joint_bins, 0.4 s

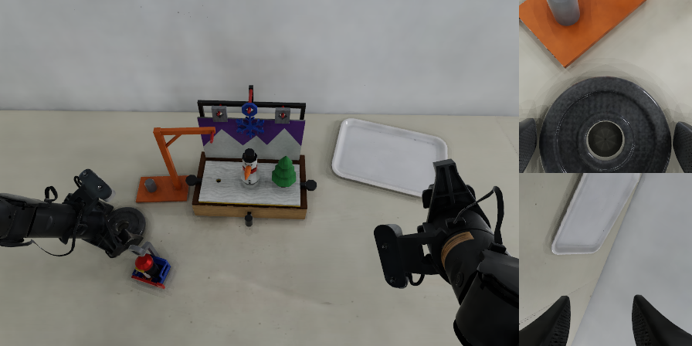R joints 31 69 -40 -65 43 -28, 325 -265 236, 78 -27 -57, 63 32 71, 43. L joints 9 113 -50 -68 24 112, 380 280 22, 40 -32 -86, -64 -77 -1, 98. Camera 91 -20 628, 58 2 -81, 4 -100 0

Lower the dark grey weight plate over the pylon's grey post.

128 128 128 128 128 128 111 128 131 129 119 127 137 255
